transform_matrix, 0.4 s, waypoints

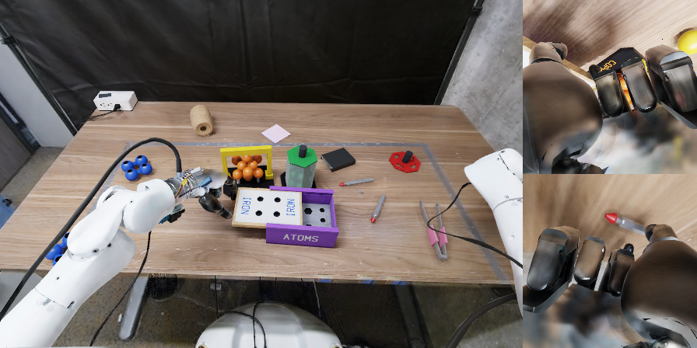R 587 -624 29, 50 -2 -87, 4 100 0, 25, tips -21 -142 240, -20 -178 240, -3 -138 146, 20 -138 142, 36 -148 131. L 450 110 63, -1 -34 -94, 100 -2 0, 37, tips -32 143 230, -32 189 230, -6 148 137, 11 154 131, 27 162 117. Camera 30 23 631, 68 1 -73, 1 -100 -1
right matrix: -0.867 0.037 0.498 0.587 0.032 0.999 -0.019 -0.624 -0.498 -0.001 -0.867 0.029; gripper: 0.025; thumb: -0.021 -0.142 0.240; index: -0.020 -0.178 0.240; middle: -0.003 -0.138 0.146; ring: 0.020 -0.138 0.142; little: 0.036 -0.148 0.131
left matrix: 0.020 1.000 -0.005 0.450 0.941 -0.021 -0.338 0.110 -0.338 0.002 -0.941 0.063; gripper: 0.037; thumb: -0.032 0.143 0.230; index: -0.032 0.189 0.230; middle: -0.006 0.148 0.137; ring: 0.011 0.154 0.131; little: 0.027 0.162 0.117

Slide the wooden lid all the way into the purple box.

right matrix: -0.866 0.038 0.498 0.587 0.033 0.999 -0.020 -0.624 -0.498 -0.001 -0.867 0.029; gripper: 0.028; thumb: -0.021 -0.143 0.240
left matrix: 0.030 1.000 -0.009 0.445 0.938 -0.031 -0.346 0.064 -0.346 0.002 -0.938 0.066; gripper: 0.041; index: -0.031 0.188 0.230; ring: 0.011 0.154 0.130
